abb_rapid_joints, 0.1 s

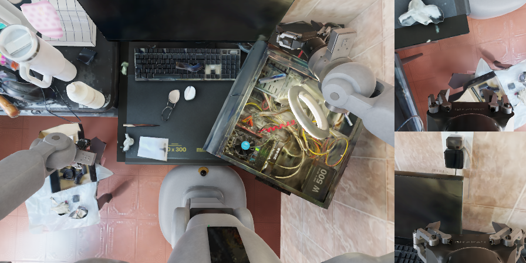R joints -121 -45 67 106 128 -3 29, 657 -221 312, 80 12 -59, 16 -99 1, 102. L joints 105 19 -15 -110 -6 15 41, 249 493 20, -5 13 -99, -97 21 8, 69. Camera 295 74 971, 5 -2 -100, 2 -100 2
T_ROB_R: MoveAbsJ [-120.8,-45.2,67.2,105.7,127.8,-3.0,29.3], vmax, fine, tool0;
T_ROB_R: g_MoveTo 101.8;
T_ROB_L: MoveAbsJ [104.5,19.1,-14.8,-109.9,-5.7,14.7,40.6], vmax, fine, tool0;
T_ROB_L: g_MoveTo 68.7;

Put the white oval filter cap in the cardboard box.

T_ROB_L: MoveAbsJ [105.7,21.9,-23.4,-113.9,-8.7,18.2,45.5], vmax, fine, tool0;
T_ROB_L: g_MoveTo 69.8;
